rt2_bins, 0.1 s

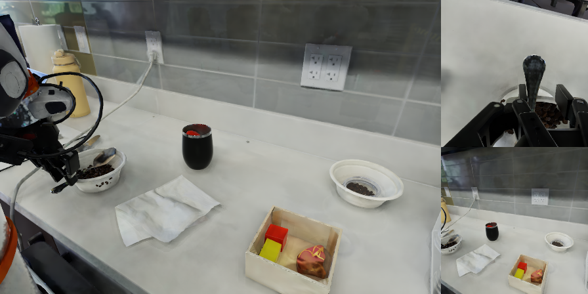R 224 309 68, 20 6 -98, -28 96 0, 38. Camera 21 -275 427, 71 51 -48, 58 -81 0

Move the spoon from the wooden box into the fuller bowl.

0 126 127 138 128 128 128 84
